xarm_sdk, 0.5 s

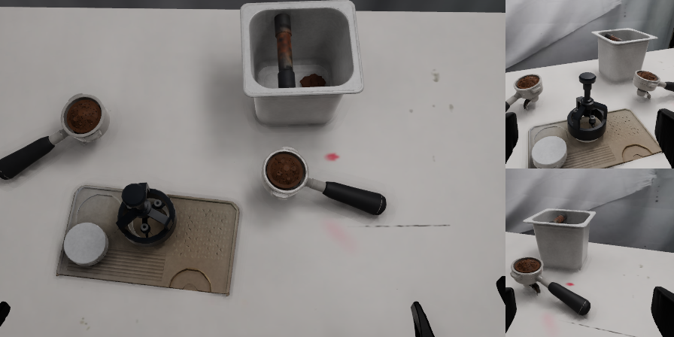R 187 -254 198, 96 23 -16, 24 -97 1, 100. L 166 228 208, 90 -40 -19, -40 -92 2, 100. Camera 100 -9 899, 35 -1 -94, -3 -100 0
right.set_servo_cartesian([187.5, -254.2, 197.8, 176.4, -80.6, 17.1])
right.set_gripper_position(850)
left.set_servo_cartesian([165.6, 228.5, 207.6, 173.3, -79.0, -17.1])
left.set_gripper_position(850)

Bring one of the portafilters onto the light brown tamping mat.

left.set_servo_cartesian([175.9, 233.5, 224.8, 146.0, -68.8, 14.8])
left.set_gripper_position(838)
